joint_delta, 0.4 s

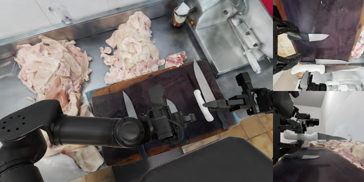R joints 27 -47 -20 -98 -76 76 67, 232 -245 159, 23 97 0, 3 0 -100, 30. L joints -74 24 -105 -131 150 -19 55, 208 -157 118, 0 -52 -85, -5 -85 52, 56. Camera 169 56 807, 31 -10 -95, -31 -95 0

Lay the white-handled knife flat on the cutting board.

R500500500500500500500470 L559606521516441602302501
